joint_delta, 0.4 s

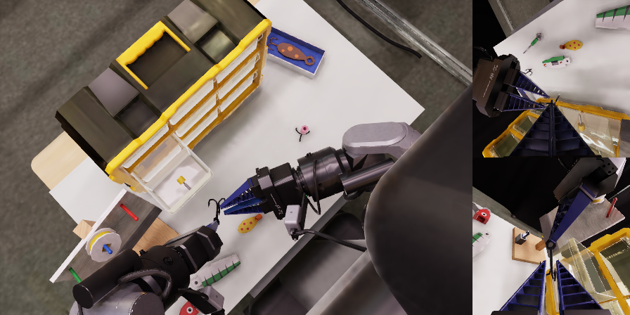R joints 3 -26 43 -84 43 -31 -95, 234 51 183, 37 91 -18, 66 -12 74, 17. L joints -13 58 -41 -116 76 48 -105, 227 91 201, -3 -62 -78, 33 74 -59, 3. Camera 178 82 1016, 14 -14 -98, -71 -71 0

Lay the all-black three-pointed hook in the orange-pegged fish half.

R485512507514504504504499 L500500500500500500500497
